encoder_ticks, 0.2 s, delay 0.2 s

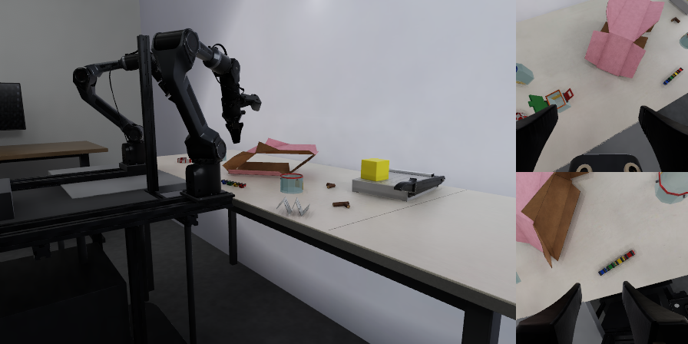R joints 32 59 -42 5 57 54, 173 -178 176, 28 25 -93, -40 -85 -35, 50. L joints -27 43 -50 0 64 1, 174 203 273, 52 -28 -81, -48 -88 0, 100. Camera -471 -1174 271, 58 79 -18, 80 -60 -1
2409,2721,1567,2109,2696,2666,50,1744,2541,1484,2044,2774,2060,100

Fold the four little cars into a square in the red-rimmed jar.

2397,2815,1586,2146,2663,2838,41,1744,2541,1484,2044,2774,2060,100
